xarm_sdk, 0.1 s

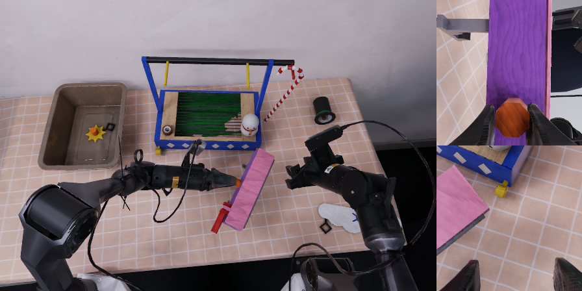R 246 -263 200, 52 19 -83, 37 -93 1, 45. L 240 -92 137, -6 -97 -24, -20 -23 95, 20. Camera 4 -29 856, 43 -5 -90, -8 -100 2
right.set_servo_cartesian([245.8, -263.1, 200.0, 179.1, -33.5, 22.0])
right.set_gripper_position(381)
left.set_servo_cartesian([240.4, -91.6, 137.4, 104.3, -10.5, -6.4])
left.set_gripper_position(173)

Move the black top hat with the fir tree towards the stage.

right.set_servo_cartesian([273.3, -283.6, 187.6, 180.3, -32.1, 18.4])
right.set_gripper_position(628)
left.set_servo_cartesian([242.8, -88.6, 141.9, 104.0, -16.5, -5.3])
left.set_gripper_position(0)
